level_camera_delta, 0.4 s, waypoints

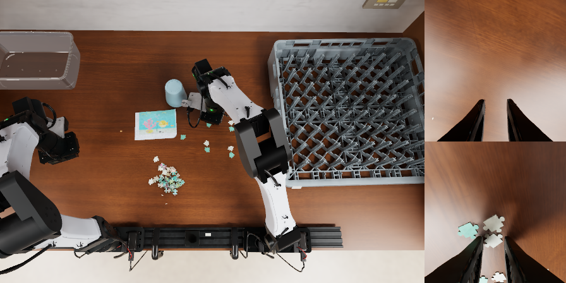R 17 871 364, 1 100 0, 30 0 95, 23. L -423 814 214, -1 100 0, 94 1 34, 24. Camera 885, 1 95 30, 100 -1 0

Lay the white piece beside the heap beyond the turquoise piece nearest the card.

R470465495501500500501 L500500500500500500499
